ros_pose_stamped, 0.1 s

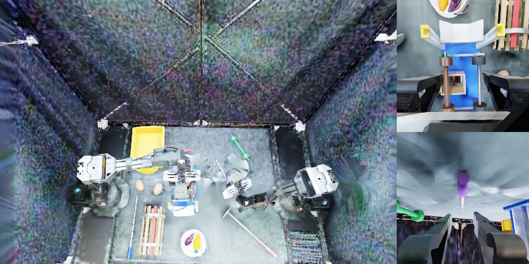R 92 -147 60, 69 33 -64, -44 90 -1, 27. L 9 74 222, -30 3 -95, -5 100 4, 59. Camera -225 -6 1236, 45 2 -89, 2 -100 -1
right_pose: {position: {x: 0.0921, y: -0.1473, z: 0.0601}, orientation: {x: -0.205, y: 0.882, z: 0.091, w: 0.414}}
right_gripper: {position: 0.0267}
left_pose: {position: {x: 0.0087, y: 0.0741, z: 0.2222}, orientation: {x: 0.027, y: -0.988, z: -0.018, w: 0.153}}
left_gripper: {position: 0.0592}

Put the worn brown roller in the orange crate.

right_pose: {position: {x: 0.0922, y: -0.1475, z: 0.0600}, orientation: {x: -0.206, y: 0.882, z: 0.090, w: 0.414}}
right_gripper: {position: 0.0271}
left_pose: {position: {x: 0.0315, y: 0.0549, z: 0.2141}, orientation: {x: 0.034, y: -0.986, z: -0.003, w: 0.163}}
left_gripper: {position: 0.0601}
